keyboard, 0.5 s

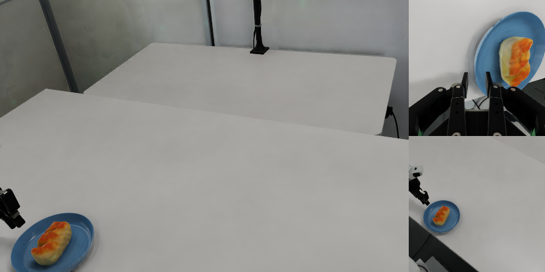R -553 669 701, 38 90 -19, 82 -43 -37, 30. Camera 731, -7 55 83, 99 12 0

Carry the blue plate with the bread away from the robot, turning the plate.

> d5 f14 s3 x30
